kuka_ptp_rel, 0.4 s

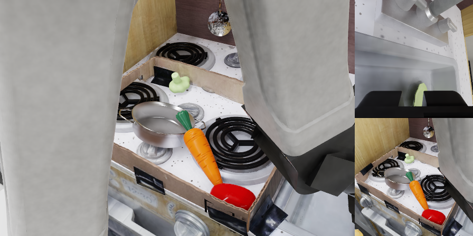R joints -36 107 34 33 9 -52, 280 -276 -24, 52 -57 -64, -1 -75 66, 3. Camera -20 -160 340, 61 45 -65, 55 -83 -7

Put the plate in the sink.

PTP_REL {A1 0.29, A2 0.46, A3 -0.49, A4 1.00, A5 0.15, A6 0.24}
GRIP(19.8)
